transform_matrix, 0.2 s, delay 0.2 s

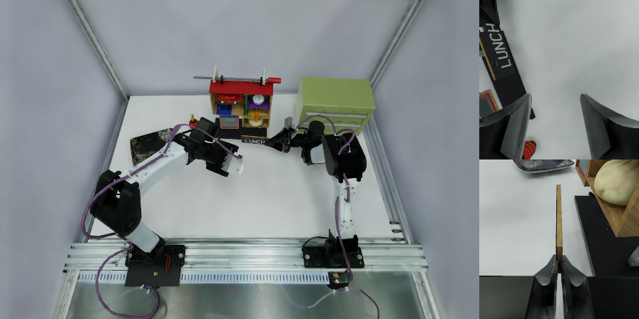R 434 -96 73, 12 99 0, 99 -12 5, 6. L 315 59 134, 16 -63 -76, -81 36 -47, 58. Camera -174 2 951, 51 1 -86, 1 -100 -1
right matrix: -0.048 0.992 0.119 0.434 0.009 -0.119 0.993 -0.096 0.999 0.049 -0.003 0.073; gripper: 0.006
left matrix: -0.564 -0.810 0.162 0.315 -0.694 0.357 -0.625 0.059 0.449 -0.465 -0.763 0.134; gripper: 0.058

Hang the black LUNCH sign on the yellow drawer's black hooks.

right matrix: -0.032 0.993 0.116 0.458 0.000 -0.116 0.993 -0.095 0.999 0.032 0.004 0.078; gripper: 0.000
left matrix: -0.637 -0.595 0.489 0.372 -0.747 0.321 -0.582 0.045 0.189 -0.736 -0.649 0.134
